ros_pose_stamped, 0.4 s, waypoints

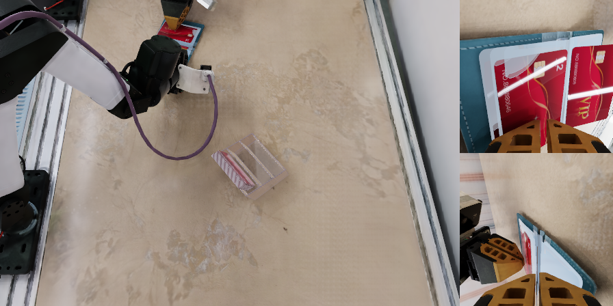R 293 59 41, 27 84 -47, -17 -44 -88, 0. L 270 170 26, -19 -67 -71, -20 -68 70, 0. Camera 382 -537 753, 2 44 -90, 100 -3 1
right_pose: {position: {x: 0.2925, y: 0.0592, z: 0.0408}, orientation: {x: -0.846, y: 0.144, z: -0.070, w: 0.508}}
right_gripper: {position: 0.0000}
left_pose: {position: {x: 0.2704, y: 0.1699, z: 0.0259}, orientation: {x: 0.916, y: -0.130, z: -0.053, w: 0.375}}
left_gripper: {position: 0.0000}

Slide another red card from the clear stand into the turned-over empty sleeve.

right_pose: {position: {x: 0.2930, y: 0.0598, z: 0.0350}, orientation: {x: -0.848, y: 0.145, z: -0.069, w: 0.505}}
left_pose: {position: {x: 0.2715, y: 0.1723, z: 0.0193}, orientation: {x: 0.923, y: -0.139, z: -0.055, w: 0.353}}
